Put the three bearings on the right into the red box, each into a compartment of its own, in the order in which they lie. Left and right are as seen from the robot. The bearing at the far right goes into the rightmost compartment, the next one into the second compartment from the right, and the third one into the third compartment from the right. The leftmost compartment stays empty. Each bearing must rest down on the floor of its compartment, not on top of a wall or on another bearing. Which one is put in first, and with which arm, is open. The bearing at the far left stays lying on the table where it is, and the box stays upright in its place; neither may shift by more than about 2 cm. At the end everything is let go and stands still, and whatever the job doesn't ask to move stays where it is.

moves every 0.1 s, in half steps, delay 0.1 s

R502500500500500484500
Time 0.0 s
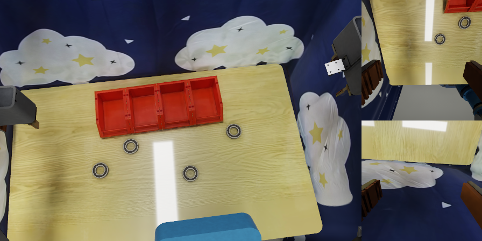C569 R594663338500600505484495599068 L408665310501600500600499509068

R500496500500500466500
R496496500502498468500
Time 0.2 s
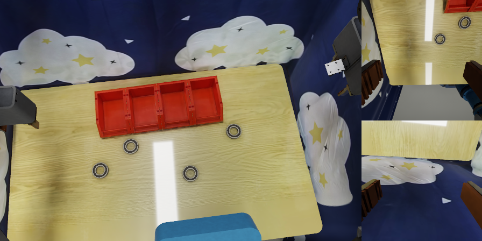C569 R595662338508599506484496599068 L408665310501600500600499509068

R494496501503500476500
R496496502501500488500
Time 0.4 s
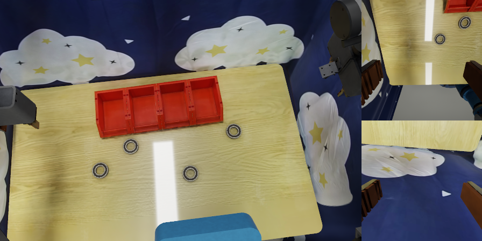C569 R595662338519598507483496598068 L408665310501600500600499509068

R496496502
R496496502
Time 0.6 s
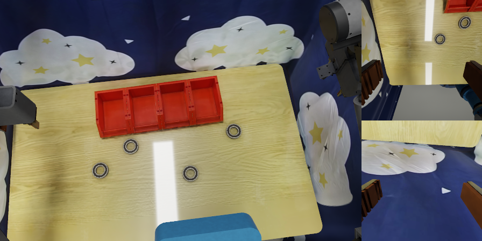C569 R595662338522597507482496598068 L408665310501600500600499509068

R496496502
R496496502
R498496502
hold
R496506504
R488524517500504498500
R478550534502508496500
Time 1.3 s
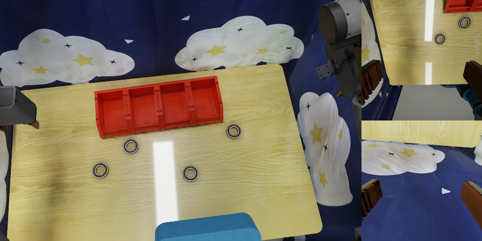C569 R595662338522597507482496598068 L408665310501600500600499509068

R465578544502508496500
R452602547502510496500
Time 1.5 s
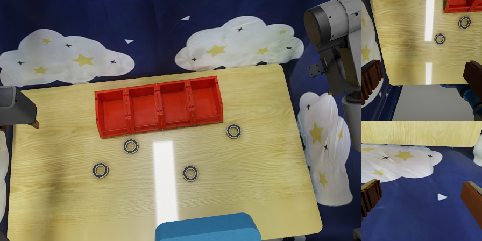C569 R591670343524597508486495599068 L408665310501600500600499509068

R440624545504512498500
R429642538504510500500
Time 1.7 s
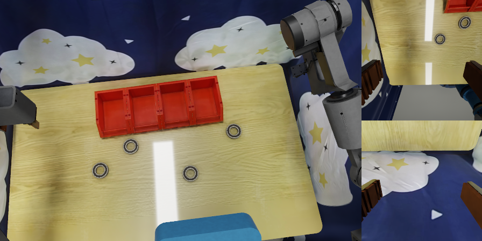C569 R586681348525596508491494599068 L408665310501600500600499509068

R417656523502510502500
R409664504499512506500
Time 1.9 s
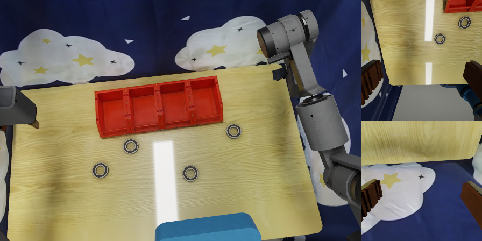C569 R581692352525597508494493600068 L408665310501600500600499509068

R411664488499512510500
R413658470499510512500
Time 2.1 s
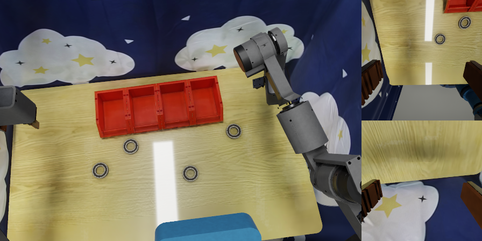C569 R569713352524597505502494600068 L408665310501600500600499509068

R417644454500510516500
R426624445500508516500
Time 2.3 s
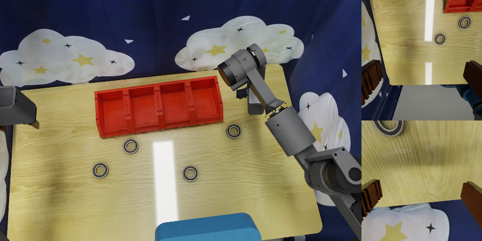C569 R560730350521598501507498600068 L408665310501600500600499509068

R440602443502506516500
R457574451506506515500
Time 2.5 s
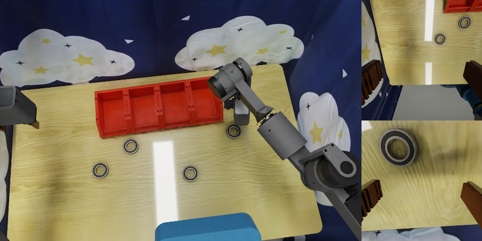C569 R552742345517598496510502599068 L408665310501600500600499509068

R469554458508506515500
R490536463505504511500
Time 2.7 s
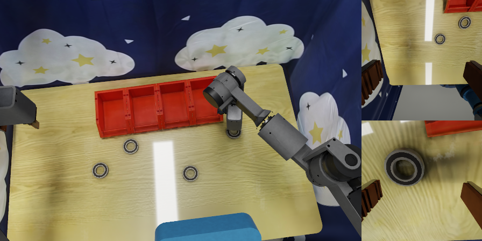C569 R548746343515599498512500599068 L408665310501600500600499509068

R503518476
R504504496
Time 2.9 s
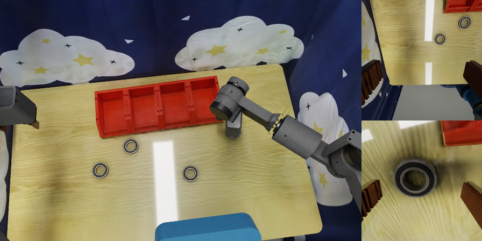C569 R547749339511599499513500599068 L408665310501600500600499509068

hold
hold
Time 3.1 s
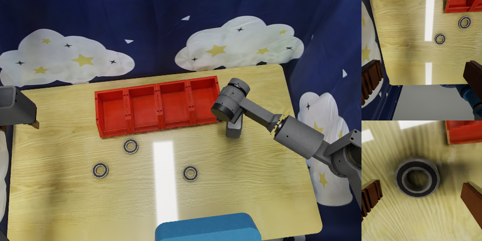C569 R547750339511599499513500599068 L408665310501600500600499509068

L501510508
L506542531501502506500
L516584556503506512500
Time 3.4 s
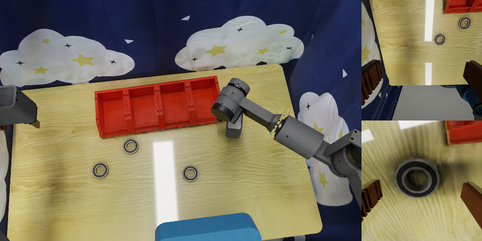C569 R547750339511599499513500599068 L408667312500600500600500508068

L528622572504512515500
L541656577506518515500
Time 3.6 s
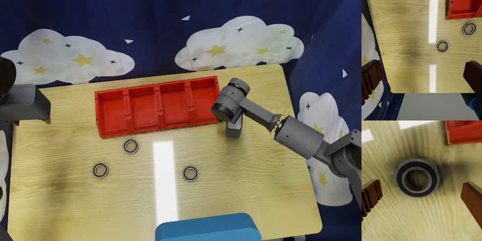C569 R547750339511599499513500599068 L411678319495600502600505505068

L560680569509526513500
L583692550509532507500
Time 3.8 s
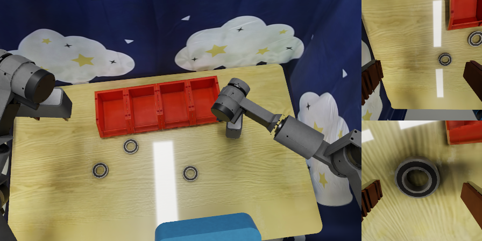C569 R547750339511599499513500599068 L416695327490599505599510497068

L604692522508536497500
L620680494507536491500
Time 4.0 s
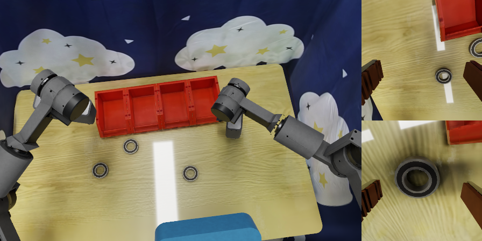C569 R547750339511599499513500599068 L423711331488599509599513489068

L622658470506534485500
L616626455504530482500
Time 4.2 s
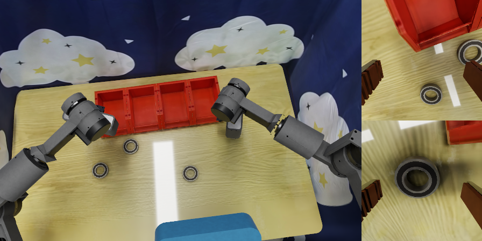C569 R547750339511599499513500599068 L439734330495599514596508473068

L592590454502522484500
L556550468501514490500
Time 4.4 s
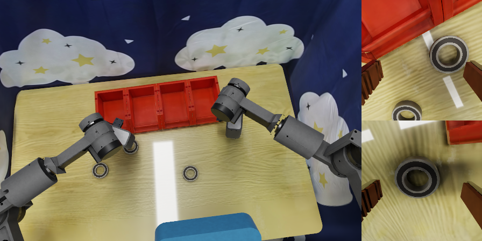C569 R547750339511599499513500599068 L448744326502599515594504465068

L522518486500506496500
L504502496
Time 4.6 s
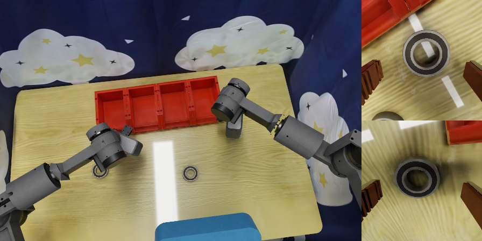C569 R547750339511599499513500599068 L455750322507599515591500459068

hold
hold
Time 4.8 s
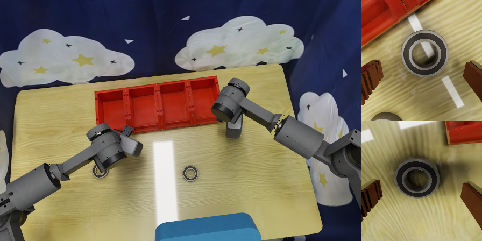C569 R547750339511599499513500599068 L455750322507599516591500459068

hold
R502506496 L502510502
R505510493 L502518502
R505512493 L504518502
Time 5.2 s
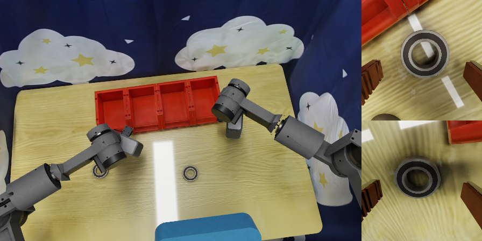C569 R547750338511599499513500599068 L455751322507599516591500459068

R505510495500500498500 L504512502
R504510496 L504510500
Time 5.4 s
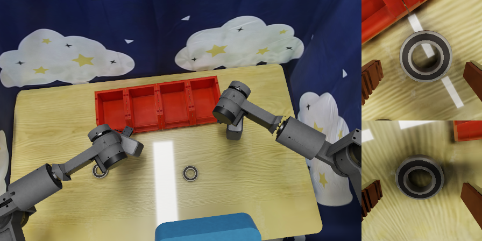C569 R548751338511599499513500599068 L455753322507599516592500460068

R502512498 L502510500
R502512498 L502510502
